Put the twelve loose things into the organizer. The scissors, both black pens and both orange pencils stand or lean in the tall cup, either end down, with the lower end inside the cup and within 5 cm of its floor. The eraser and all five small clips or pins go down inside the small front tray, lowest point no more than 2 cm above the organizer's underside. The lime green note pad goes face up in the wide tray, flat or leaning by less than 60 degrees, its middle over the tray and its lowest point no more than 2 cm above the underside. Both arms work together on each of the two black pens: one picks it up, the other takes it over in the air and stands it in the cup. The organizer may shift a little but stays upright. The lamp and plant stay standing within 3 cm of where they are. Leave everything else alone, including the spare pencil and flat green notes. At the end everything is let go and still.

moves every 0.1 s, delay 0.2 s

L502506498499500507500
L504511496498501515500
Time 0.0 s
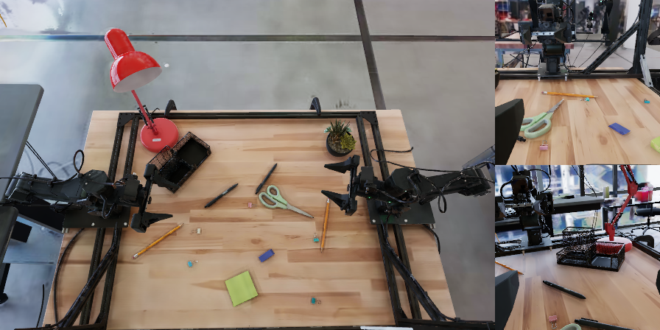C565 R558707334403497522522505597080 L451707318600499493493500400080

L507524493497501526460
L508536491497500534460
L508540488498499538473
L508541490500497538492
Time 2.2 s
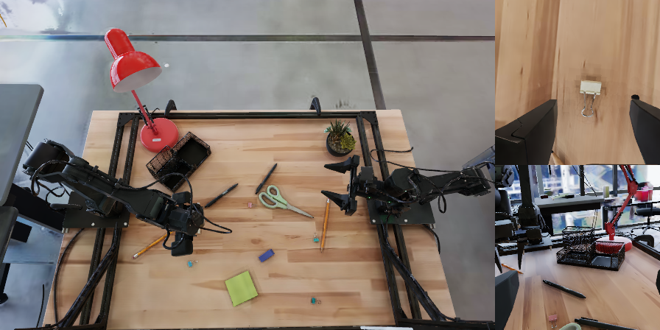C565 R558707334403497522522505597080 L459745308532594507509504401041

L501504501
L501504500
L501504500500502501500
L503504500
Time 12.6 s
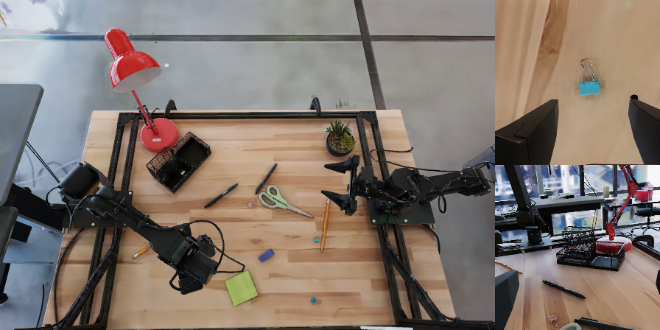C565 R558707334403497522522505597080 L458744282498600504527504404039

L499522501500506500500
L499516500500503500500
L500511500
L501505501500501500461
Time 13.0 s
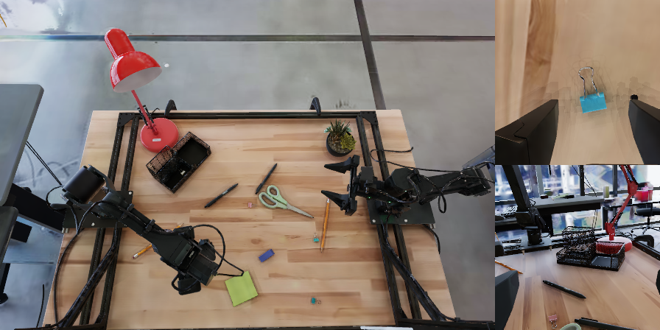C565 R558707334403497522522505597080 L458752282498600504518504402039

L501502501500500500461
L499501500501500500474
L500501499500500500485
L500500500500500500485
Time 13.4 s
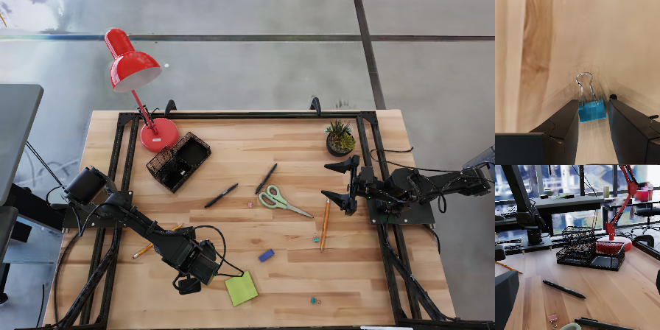C565 R558707334403497522522505597080 L458754282498600504517504401016

L500500500500500500485
L500492501
L500484500
L501472499
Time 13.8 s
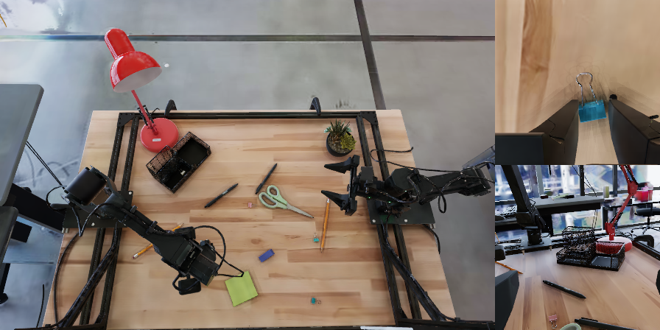C565 R558707334403497522522505597080 L458753282498600504517504401016

L501466500
L500479501
L499494500
hold
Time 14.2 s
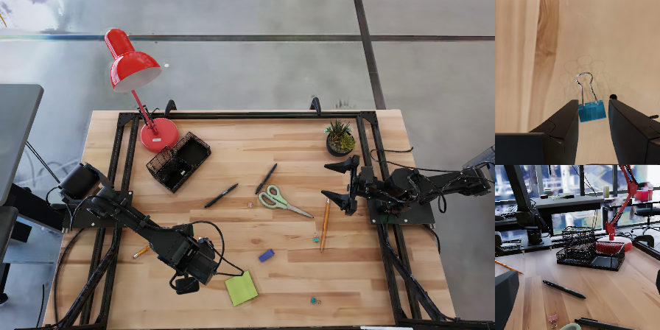C565 R558707334403497522522505597080 L458743282498600504517504401016

hold
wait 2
L497499511501505500490
L495500521501511500490
L489499541503520501490
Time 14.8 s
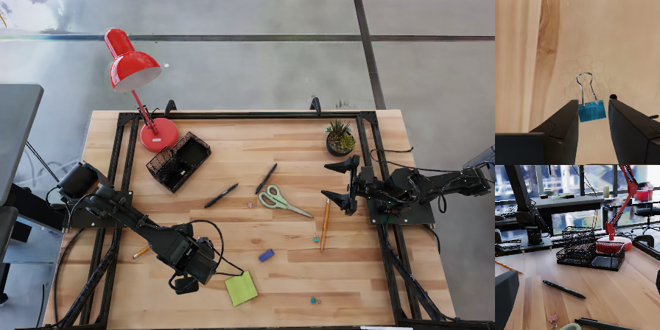C565 R558707334403497522522505597080 L457742283498600504515504401016

L486499556504526502490
L483498565505527503490
L483497565504526504490
L482497565503523505490
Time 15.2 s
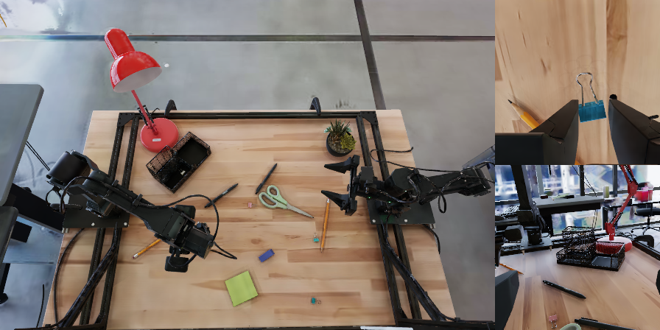C565 R558707334403497522522505597080 L453742300498600508488508401016

L483498564502521506490
L483498564502518507490
L482498564501517508490
L483499561499515507490
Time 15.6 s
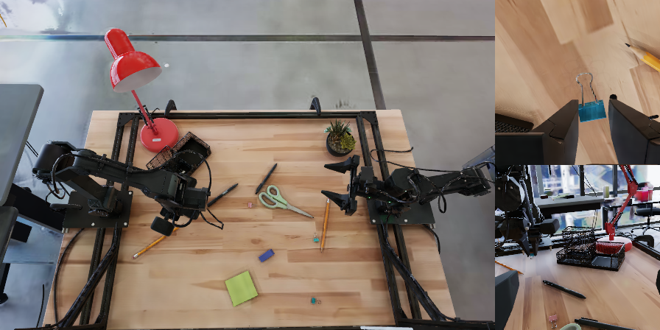C565 R558707334403497522522505597080 L445741329493599512454508411016

L483502557498513507490
L489510535499508505490
L494518516500504502490
L499519504
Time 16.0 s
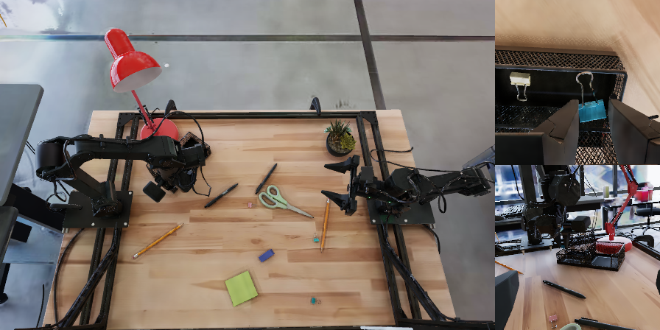C565 R558707334403497522522505597080 L439741349488598512440502420016

L499516503
L499511501
L499508500
L500503500500499500514
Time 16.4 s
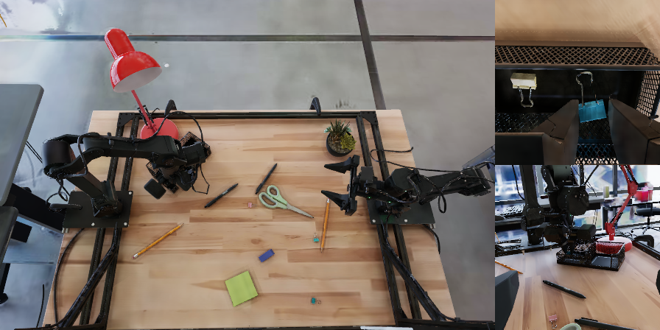C565 R558707334403497522522505597080 L438748352487598513438502422016

L499502499499500501509
L499500500500500500507
hold
hold
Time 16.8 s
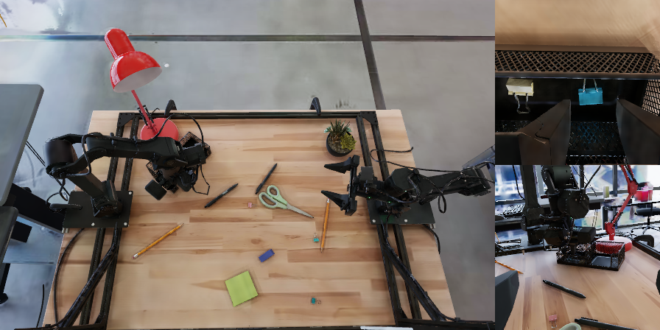C565 R558707334403497522522505597080 L438749352487598513438502421025

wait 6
L502489500
L502478499
L518476494499498496500
L533481489499496492500
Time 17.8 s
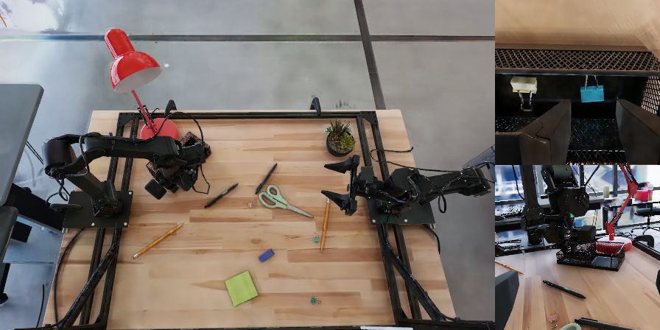C565 R558707334403497522522505597080 L438745352487598513438502421025

L552491484498494487516
L561500481497491485516
L566503479495489484509
L566503480494488484500
